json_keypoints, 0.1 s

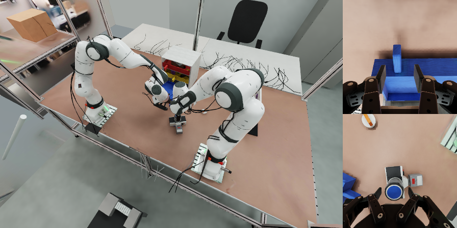R 179 -158 92, -1 0 -100, -90 -44 1, 85. L 295 -27 84, 50 -3 -87, 6 100 1, 45. Camera -466 -403 1069, 53 25 -81, 43 -90 0
{"right": {"points": [179.8, -157.7, 212.4, 226.2, -134.4, 92.2, 131.8, -180.8, 92.7]}, "left": {"points": [235.2, -23.5, 188.5, 296.8, 6.0, 84.5, 292.6, -59.4, 84.1]}}

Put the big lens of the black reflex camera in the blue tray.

{"right": {"points": [180.4, -157.8, 209.6, 228.0, -134.4, 89.8, 133.5, -181.4, 89.5]}, "left": {"points": [235.1, -23.5, 188.7, 296.7, 5.8, 84.7, 292.4, -59.5, 84.4]}}
